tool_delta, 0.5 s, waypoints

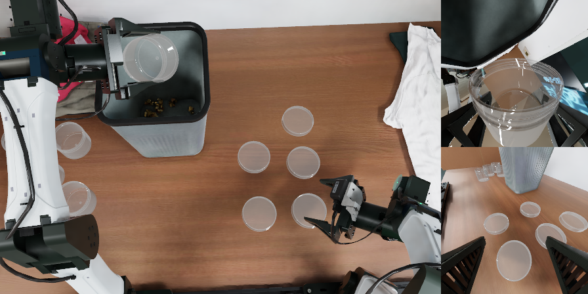R 217 822 188, -81 43 39, 43 -1 90, 94. L -113 538 370, 88 36 31, -8 -53 84, 79. Camera 922, 0 93 36, 100 0 0

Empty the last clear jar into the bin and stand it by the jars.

R500500500500500501501 L512483422486518545459
